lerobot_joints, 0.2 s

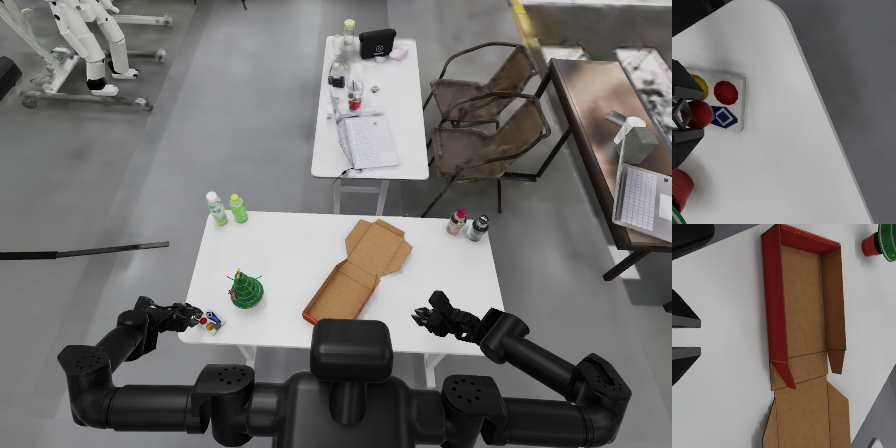R joints -63 -91 99 -128 -56 15 11, 343 -245 157, 41 58 -71, 82 -58 0, 15. L joints -49 93 -91 -90 167 23 21, 336 508 83, 36 -22 -91, 85 -33 41, 23. Camera -103 28 1376, 55 1 -84, 3 -100 1
{"right_j1.pos": -62.8, "right_j2.pos": -90.9, "right_j3.pos": 98.7, "right_j4.pos": -127.6, "right_j5.pos": -56.3, "right_j6.pos": 15.1, "right_j7.pos": 11.2, "right_grip.pos": 14, "left_j1.pos": -48.8, "left_j2.pos": 93.3, "left_j3.pos": -91.0, "left_j4.pos": -90.3, "left_j5.pos": 167.0, "left_j6.pos": 22.6, "left_j7.pos": 20.7, "left_grip.pos": 21}

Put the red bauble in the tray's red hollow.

{"right_j1.pos": -62.8, "right_j2.pos": -90.9, "right_j3.pos": 98.7, "right_j4.pos": -127.6, "right_j5.pos": -56.3, "right_j6.pos": 15.1, "right_j7.pos": 11.2, "right_grip.pos": 15, "left_j1.pos": -47.8, "left_j2.pos": 91.1, "left_j3.pos": -92.0, "left_j4.pos": -88.2, "left_j5.pos": 166.3, "left_j6.pos": 22.0, "left_j7.pos": 18.5, "left_grip.pos": 10}
